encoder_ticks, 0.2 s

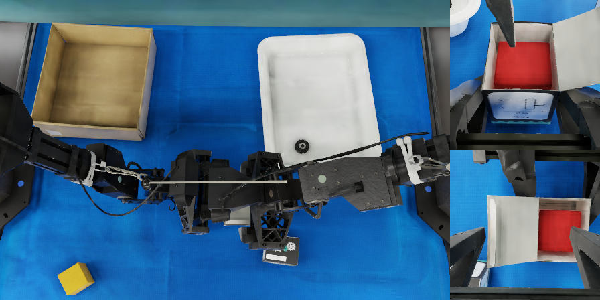R joints 7 8 27 -4 32 9, -44 -39 82, 0 41 -91, 100 2 1, 70. L joints -3 30 41 -3 -51 1, -12 -27 27, 1 -93 -35, -100 -1 0, 47. Camera -164 -16 801, 30 2 -95, 3 -100 -1
2132,2136,2355,1997,2412,2152,70,2018,2391,2517,2008,1470,2060,47

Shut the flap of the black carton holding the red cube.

2081,2103,2344,2037,2447,2080,70,2017,2389,2516,2007,1471,2060,43
